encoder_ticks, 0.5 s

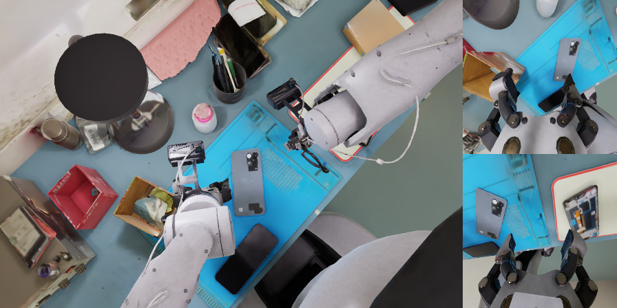R joints 36 -54 -65 -124 82 40 -8, 297 -218 102, 12 -2 -99, -18 -98 0, 97. L joints 27 -55 -12 -115 32 41 -70, 367 36 157, 32 -23 -92, -57 -82 1, 91. Camera 271 45 998, 12 -12 -99, -69 -72 0
2456,1434,1306,635,2987,2504,1956,97,2352,1418,1907,738,2408,2514,1256,91

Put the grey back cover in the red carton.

2797,1531,872,564,2486,2255,2154,98,2312,1022,1980,1214,2372,2423,1171,98
